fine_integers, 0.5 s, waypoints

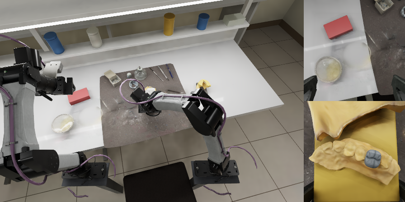R 333 -4 44, 50 0 -87, 0 -100 0, 70. L 274 358 306, 47 0 -88, 2 -100 0, 90. Camera -150 -22 861, 54 1 -84, -1 -100 -2
33312,-365,4423,30333,42,8090,6982,27376,35837,30571,-30466,-283,-7644,8960

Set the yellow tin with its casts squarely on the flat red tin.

33270,-272,1986,30403,82,8082,2835,27375,35834,30574,-30466,-283,-7646,8960
